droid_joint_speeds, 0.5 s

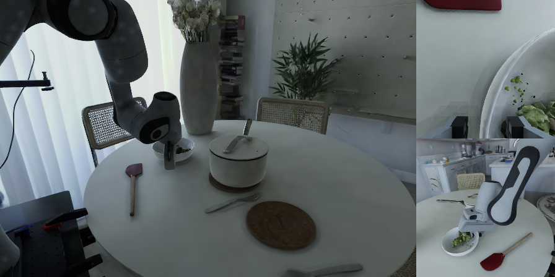R joints -7 42 24 -123 -4 175 -91, 561 210 39, 16 29 -94, 48 81 33, 34. Camera 189 -600 484, 51 77 -38, 83 -56 -1

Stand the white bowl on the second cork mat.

[0.00, 0.01, 0.00, 0.01, 0.00, 0.00, 0.00, 1.00]
